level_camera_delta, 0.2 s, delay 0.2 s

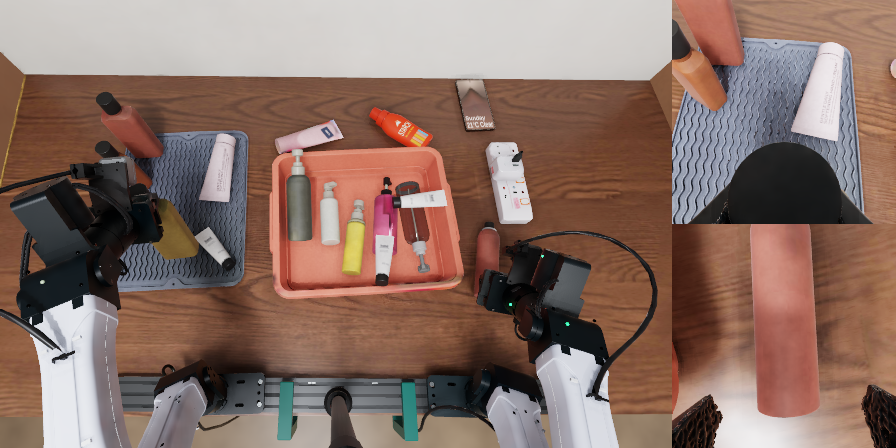R 333 706 149, 9 87 48, 98 0 -19, 70. L -314 569 256, -4 66 75, 100 -4 9, 32. Camera 802, 1 93 36, 100 -2 0

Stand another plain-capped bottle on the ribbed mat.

R500500500500500500499 L399520561541496504468
